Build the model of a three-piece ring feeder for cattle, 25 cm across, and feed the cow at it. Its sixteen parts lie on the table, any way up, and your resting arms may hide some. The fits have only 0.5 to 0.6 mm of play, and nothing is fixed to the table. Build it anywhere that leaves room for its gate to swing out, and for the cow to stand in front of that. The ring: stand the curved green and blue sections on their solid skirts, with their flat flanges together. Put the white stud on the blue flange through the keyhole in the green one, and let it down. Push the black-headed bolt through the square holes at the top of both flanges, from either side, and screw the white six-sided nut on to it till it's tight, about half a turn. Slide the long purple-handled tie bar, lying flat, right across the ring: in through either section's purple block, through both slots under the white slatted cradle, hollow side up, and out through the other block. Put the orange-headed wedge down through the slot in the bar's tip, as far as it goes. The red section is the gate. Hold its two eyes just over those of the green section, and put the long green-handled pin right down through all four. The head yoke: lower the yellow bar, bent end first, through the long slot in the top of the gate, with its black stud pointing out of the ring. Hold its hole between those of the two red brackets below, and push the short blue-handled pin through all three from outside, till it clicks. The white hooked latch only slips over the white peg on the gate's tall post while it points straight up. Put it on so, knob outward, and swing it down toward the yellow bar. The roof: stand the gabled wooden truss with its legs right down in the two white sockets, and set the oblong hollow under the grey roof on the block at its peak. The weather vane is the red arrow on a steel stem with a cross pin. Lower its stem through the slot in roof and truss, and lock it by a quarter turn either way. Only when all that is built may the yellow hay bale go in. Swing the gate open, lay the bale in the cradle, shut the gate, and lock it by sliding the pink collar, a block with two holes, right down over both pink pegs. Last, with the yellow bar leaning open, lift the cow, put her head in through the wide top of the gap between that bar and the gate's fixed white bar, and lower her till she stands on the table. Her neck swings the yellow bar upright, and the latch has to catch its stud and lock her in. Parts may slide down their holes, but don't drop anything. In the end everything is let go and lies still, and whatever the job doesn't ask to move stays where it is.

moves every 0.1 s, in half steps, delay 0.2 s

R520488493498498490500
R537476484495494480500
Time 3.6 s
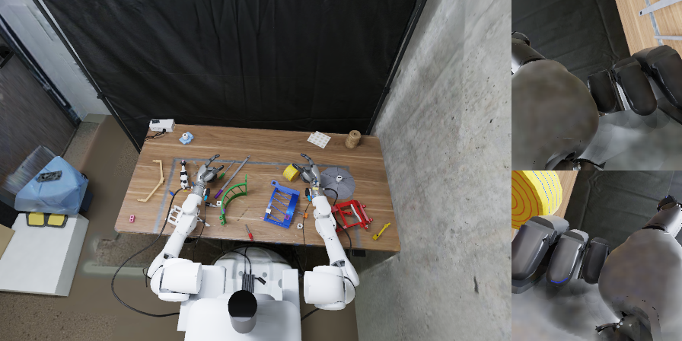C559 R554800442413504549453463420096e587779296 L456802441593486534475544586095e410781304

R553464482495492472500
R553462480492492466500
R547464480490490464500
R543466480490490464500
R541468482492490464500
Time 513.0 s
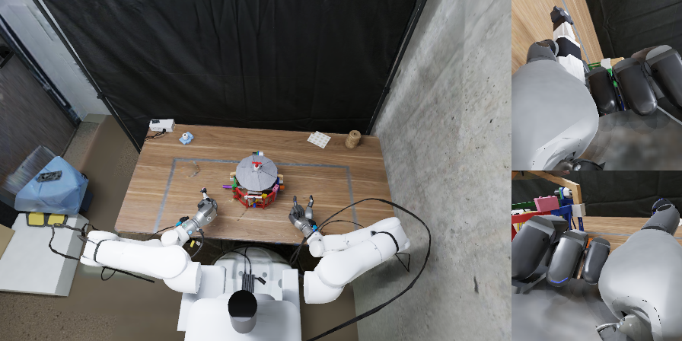C559 R559814398492455589571435473083e614725322 L441813390472537588588473539034e374723310

L560476463496496500490
L539480482
L543480482500504502490
L551484472500508508490
L566480463500510510490
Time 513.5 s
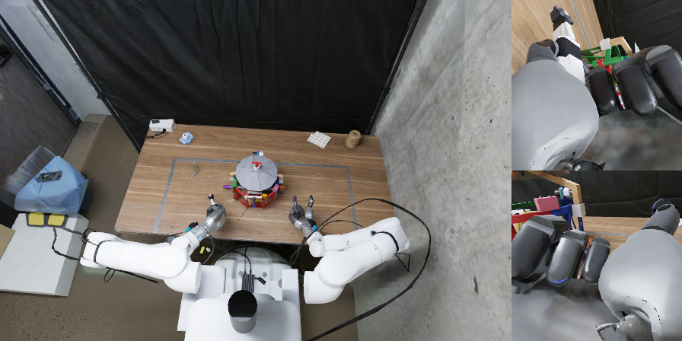C559 R559814398492455589571435473083e614725322 L451812381469539587589479541034e374723310

L543482482502506504490
L547484484504510502490
L555488479506512508490
L571488469504516508490
L549488482502510502490
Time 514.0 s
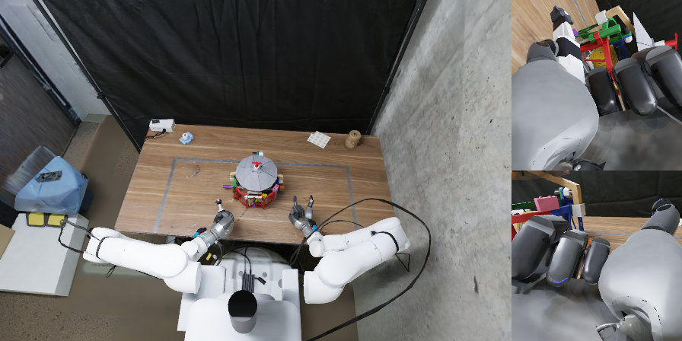C559 R559814398492455589571435473083e614725322 L463812373473535590594487533034e375725315

L549490486506512502490
L561492483510518506490
L571494475510522506490
L573496479512524505490
L571498483512522505490
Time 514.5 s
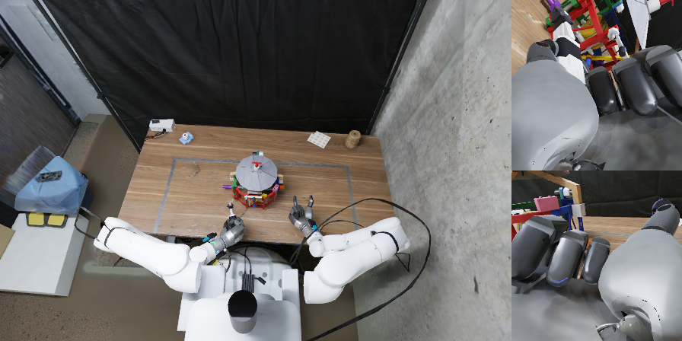C559 R559814398492455589571435473083e614725322 L476812366484529594598493519034e380729324

L560498489510518504490e525526527
L552498496510516500490e521522519
L542498500510512500490
L538498500508510500490
L532494503506508498490
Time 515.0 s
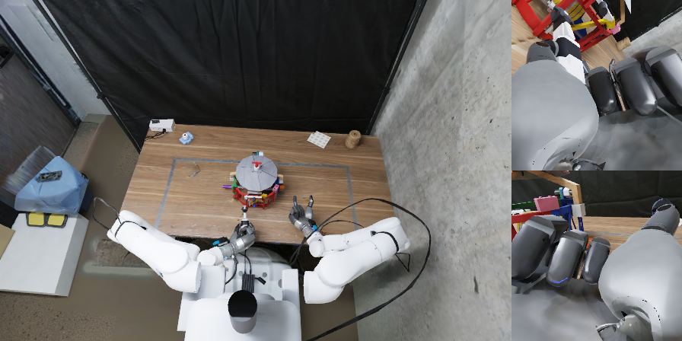C559 R559814398492455589571435473083e614725322 L489814362498521598600498502034e386734332

L520492505504506498490
L515492513
L513492519504502498490
L515492523504502496490
L515492523504502496490
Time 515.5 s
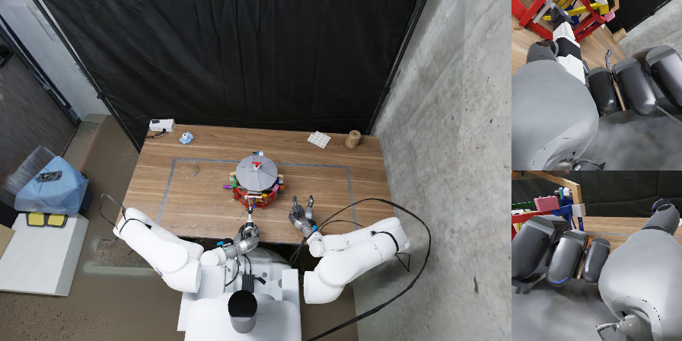C559 R559814398492455589571435473083e614725322 L493815362503518598600499497034e389736335

L515492521
L513492517
L509490514
L506488510
L506488510
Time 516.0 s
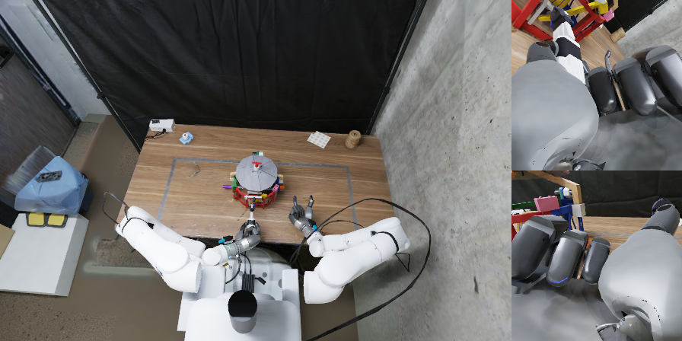C559 R559814398492455589571435473083e614725322 L495816364504517598600499496034e390737336

L506488510
L506488510
L504490508
L502494506
L502496502
hold
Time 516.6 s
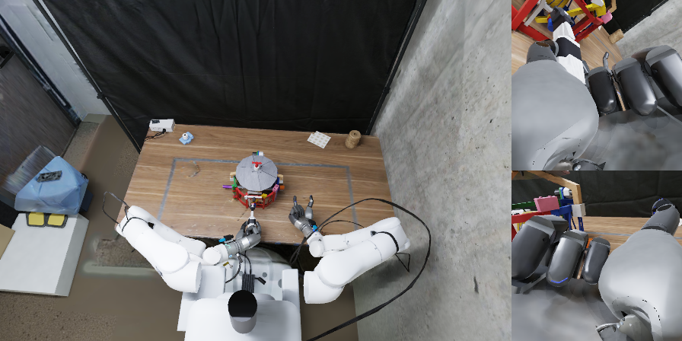C559 R559814398492455589571435473083e614725322 L495815365504517598600497496034e391736337

hold
L501496512500504500490
L501494522498506502490
L496496534
L496496536
L498498536
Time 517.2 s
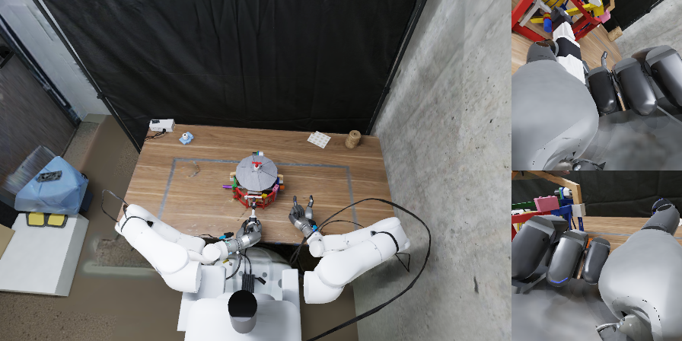C559 R559814398492455589571435473083e614725322 L496814368507518598600498493034e390734337

L500498536
L500498536
L501498532
L501498522
L501498516
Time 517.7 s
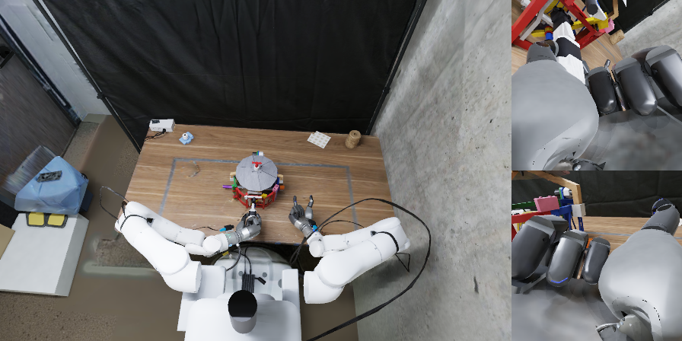C559 R559814398492455589571435473083e614725322 L496814376507518598600498494034e391732339

L501500516
L501500518
L501498514
L501498512
L501500514
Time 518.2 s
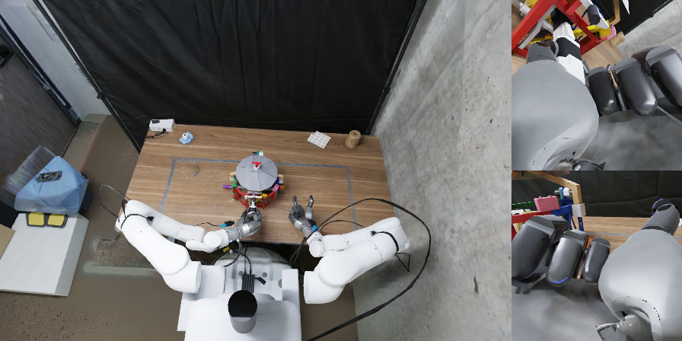C559 R559814398492455589571435473083e614725322 L496814380507518598600498494034e391731340

L501500514
L500500508
hold
hold
hold
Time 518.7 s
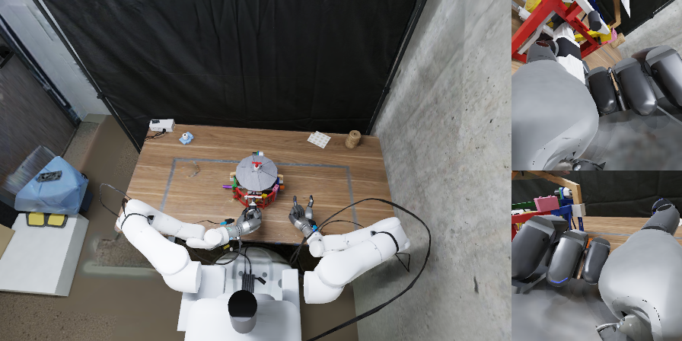C559 R559814398492455589571435473083e614725322 L496814382507518598600498494034e392731340

L498508500
L494516498500498502490
L492522496
L492524496
L492526498
L496526498
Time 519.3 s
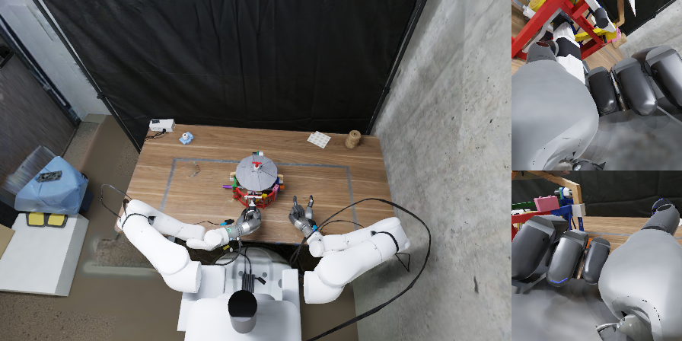C559 R559814398492455589571435473083e614725322 L495817383506517598600499494034e392732340

L498526496
L498524496
L498528496
L496530498
L500518498
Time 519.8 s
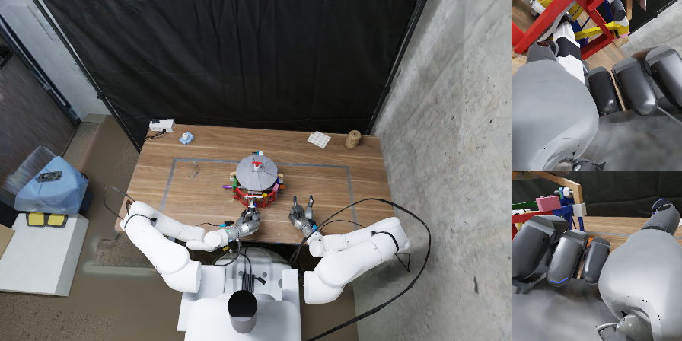C559 R559814398492455589571435473083e614725322 L494822383506517598600499494034e394736340

L500514496
L500516496
L500518496
L500518498
L500516498
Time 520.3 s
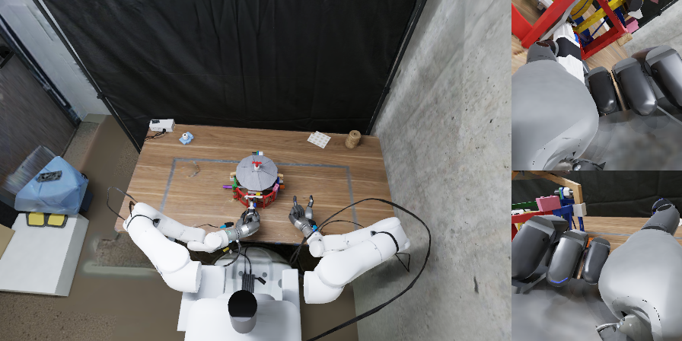C559 R559814398492455589571435473083e614725322 L494826383506517598600499494034e395738340

L500512498
L500508496
L500504496
L498504496
L498504496
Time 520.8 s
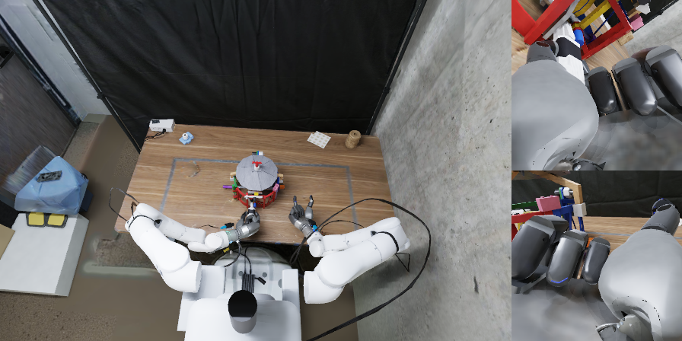C559 R559814398492455589571435473083e614725322 L495828383506517598600499494034e396740340

L498504496
L498504496
L498504498
L498504498
L498504498
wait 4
L500500500500500502522
L500500500500500502522
L500500500500500502518
L502494502
L502494502
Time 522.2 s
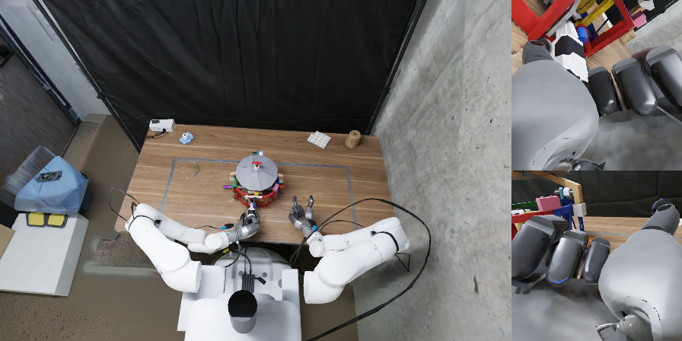C559 R559814398492455589571435473083e614725322 L494829382505518598600500494049e396740340

L502496502
hold
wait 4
L500478492
L499456482
L483432475500510500500
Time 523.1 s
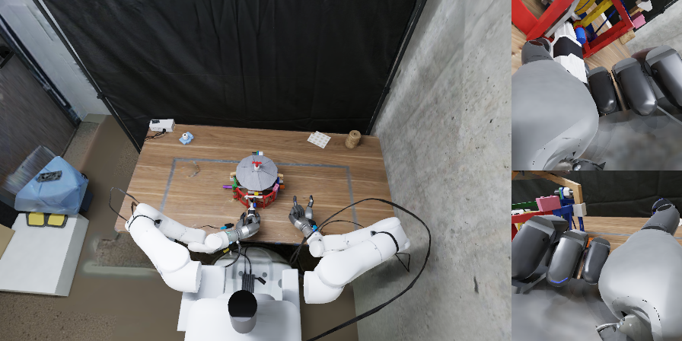C559 R559814398492455589571435473084e614725322 L495827382506518598600500494049e394737339

L467422473500520500500
L438440497502522500500
L423462518502520500500
L417480526502518502500
L419482528504518502500e461466436
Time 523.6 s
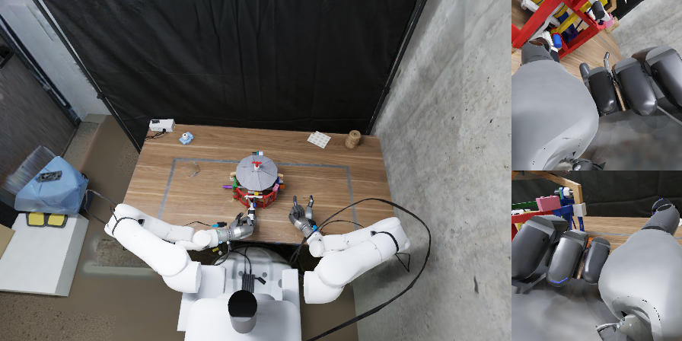C559 R559814398492455589571435473084e614725322 L487814376523518596597499477049e384725331

L419482526504520502500e467476439
L419484526502518500500
L425484525502516500500
L433488521502514502500
L443490519502512502500
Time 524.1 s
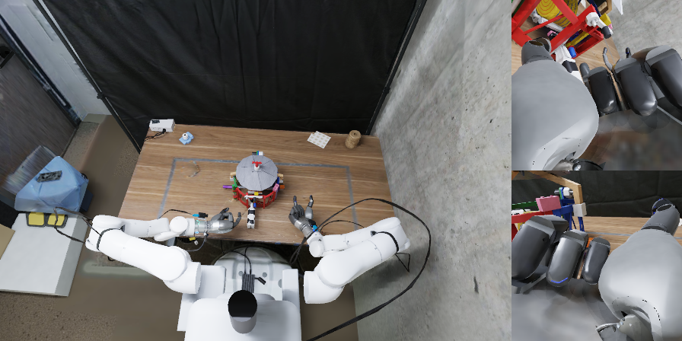C559 R559814398492455589571435473084e614725322 L470810379541518589591499458049e376717320

L457492514502510500500
L464496510502508500500
L472498505500508502500
L478498505500506502500
L482496505500506500500e498504494
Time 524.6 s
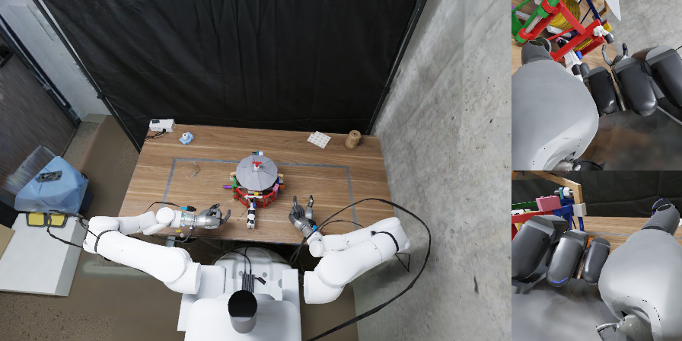C559 R559814398492455589571435473084e614725322 L460808382549517585587500450049e376716319

L482498503
L480498505500504500500
L482500503
L484500503500504500500
L492500500
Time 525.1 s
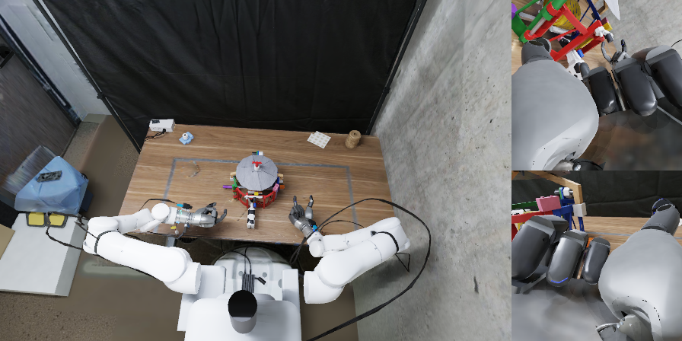C559 R559814398492455589571435473084e614725322 L456807383553518583584500446049e376716319

hold
hold
hold
hold
hold
